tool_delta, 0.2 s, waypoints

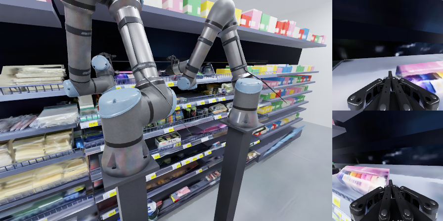R -65 69 1119, -79 23 57, 60 11 79, 0. L -383 68 985, -22 25 94, 97 -7 24, 0. Camera 732, 0 31 95, 100 0 0

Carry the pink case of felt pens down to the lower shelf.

R512491491501499500500 L512510489498500500501
